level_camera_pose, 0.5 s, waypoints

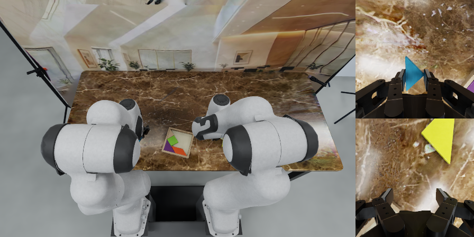R 189 1060 494, 0 100 0, 49 0 -87, 72. L -199 1065 471, 0 100 0, 96 0 28, 30. Camera 1144, 1 88 48, 100 -1 0
R547765373500600500549500413072 L450766368500600500596500528030

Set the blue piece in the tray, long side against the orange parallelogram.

R571770376500600500549500413077 L491769365500600500563500578000
